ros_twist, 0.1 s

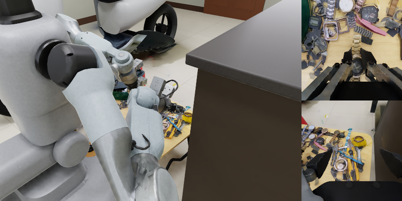R 423 -214 157, 81 12 -58, 13 -99 -2, 92. L 456 17 46, 33 -1 -94, -2 -100 0, 18. Camera -276 -670 752, 63 53 -56, 64 -77 0

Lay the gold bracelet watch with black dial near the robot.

right_twist: {linear: {x: 0.000, y: 0.000, z: 0.000}, angular: {x: 0.00, y: 0.00, z: 0.00}}
right_gripper: {position: 0.092}
left_twist: {linear: {x: -0.074, y: 0.023, z: -0.007}, angular: {x: 0.01, y: 0.05, z: -0.02}}
left_gripper: {position: 0.000}
